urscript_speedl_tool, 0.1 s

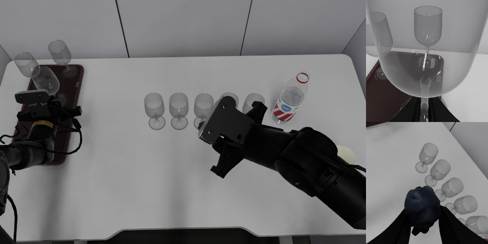R 63 540 266, -43 73 54, 55 -26 79, 26. L -365 753 477, -11 39 91, 99 2 11, 7. Camera 866, 0 88 47, 100 0 0

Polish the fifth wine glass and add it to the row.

speedl(in_tool([0.000, 0.000, 0.000, 0.00, 0.00, 0.00]), a=5) # right
rq_move(255) # right
speedl(in_tool([0.131, 0.216, -0.070, -0.41, 0.17, 0.81]), a=5) # left
rq_move(255) # left
